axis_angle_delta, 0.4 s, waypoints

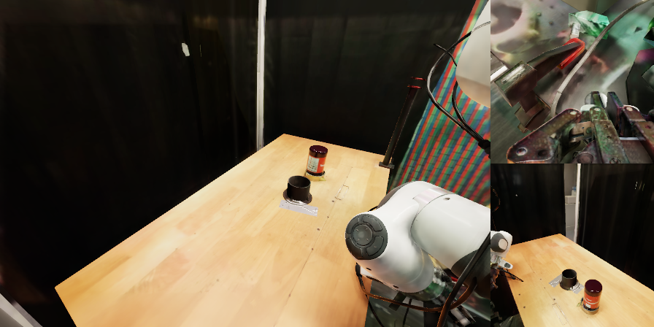R 160 201 -1, -54 -53 -65, -71 70 2, 13. Camera 350 660 472, 56 -67 -49, -77 -64 -1

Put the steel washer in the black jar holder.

position: -0.2 -0.7 1.1; rotation: 0.42 -0.60 0.68 6.7; gripper: 3.6
